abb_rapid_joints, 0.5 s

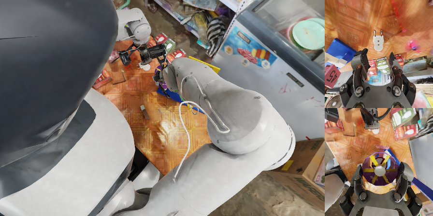R joints 38 -87 -51 -100 33 0 14, 395 73 213, 18 48 -86, 93 -36 -1, 97. L joints 36 -50 -32 -85 -150 -17 85, 429 254 100, 0 0 -100, 30 95 0, 54. Camera 128 -177 925, 20 19 -96, 71 -71 1
T_ROB_R: MoveAbsJ [38.3,-87.4,-50.7,-99.7,33.0,0.2,13.9], vmax, fine, tool0;
T_ROB_R: g_MoveTo 96.9;
T_ROB_L: MoveAbsJ [35.7,-49.8,-31.7,-84.6,-150.1,-17.1,84.7], vmax, fine, tool0;
T_ROB_L: g_MoveTo 53.8;

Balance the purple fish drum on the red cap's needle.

T_ROB_R: MoveAbsJ [38.3,-87.4,-50.6,-99.7,33.1,0.3,14.0], vmax, fine, tool0;
T_ROB_R: g_MoveTo 112.6;
T_ROB_L: g_MoveTo 53.3;
